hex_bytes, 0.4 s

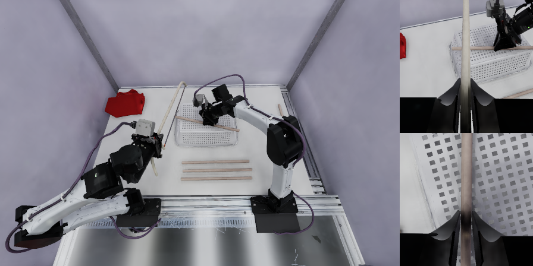R 12 736 503, -68 71 19, 27 0 96, 14. L -157 544 314, 27 18 95, 96 0 -27, 10. Camera 860, -1 86 51, 100 2 0

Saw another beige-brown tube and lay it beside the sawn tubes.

7FD8087FC7F88057F4FFF800800800800800800FFF
